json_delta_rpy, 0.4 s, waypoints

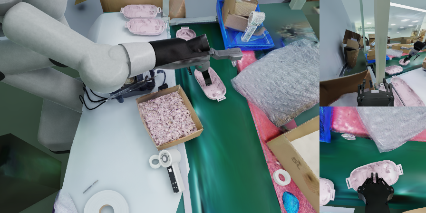R 616 -193 -6, 37 3 -93, 7 -100 0, 9. L 366 320 166, 93 -28 -24, -29 -96 0, 69. Camera 366 -714 790, 3 46 -89, 100 -7 -1

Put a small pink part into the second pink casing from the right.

{"right": {"position": {"x": 0.1, "y": -0.7, "z": -3.2}, "rotation": {"roll": -0.2, "pitch": -0.1, "yaw": 0.0}, "grip": 0.35}}
